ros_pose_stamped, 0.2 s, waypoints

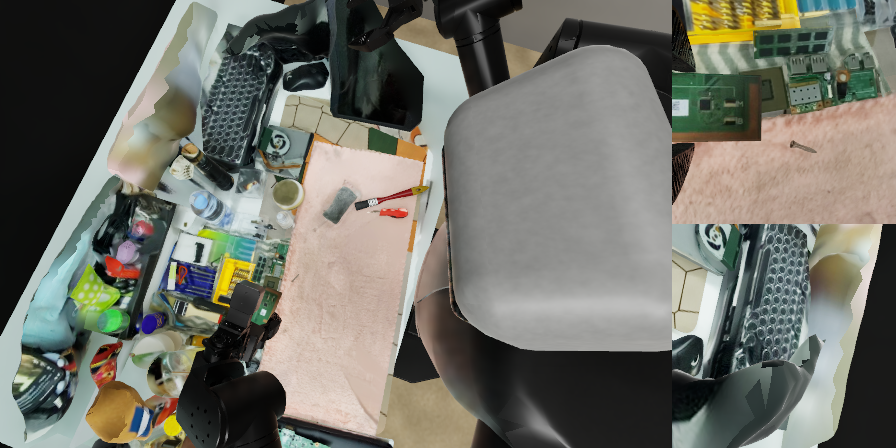R 376 -454 228, 76 29 -58, 37 -93 1, 92. L 355 175 46, -1 -34 -94, -100 4 -1, 47. Camera 208 84 866, 7 -19 -98, -94 -33 0
right_pose: {position: {x: 0.3764, y: -0.4535, z: 0.2281}, orientation: {x: -0.874, y: -0.167, z: -0.449, w: 0.081}}
right_gripper: {position: 0.0924}
left_pose: {position: {x: 0.3546, y: 0.1751, z: 0.0461}, orientation: {x: 0.681, y: -0.713, z: 0.120, w: 0.121}}
left_gripper: {position: 0.0473}

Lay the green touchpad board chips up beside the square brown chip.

left_pose: {position: {x: 0.3609, y: 0.1825, z: 0.0427}, orientation: {x: 0.712, y: -0.680, z: 0.128, w: 0.119}}
left_gripper: {position: 0.0357}
